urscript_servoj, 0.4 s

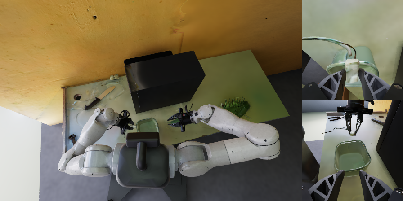R joints -109 23 71 -125 56 -20 37, 237 -147 171, -2 82 -58, 100 3 0, 28. L joints 94 -43 -78 -130 -166 -35 86, 234 92 105, -5 -55 -83, 100 -8 0, 19. Camera -47 -40 1197, 39 1 -92, -2 -100 -2
servoj([-1.8957, 0.4037, 1.2450, -2.1858, 0.9753, -0.3556, 0.6486]) # right
rq_move(168) # right
servoj([1.6331, -0.7503, -1.3544, -2.2611, -2.9058, -0.6029, 1.4971]) # left
rq_move(196) # left

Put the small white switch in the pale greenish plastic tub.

rq_move(167) # right
servoj([1.4048, -0.8367, -1.0172, -2.2388, -2.8035, -0.7236, 1.4712]) # left
rq_move(255) # left
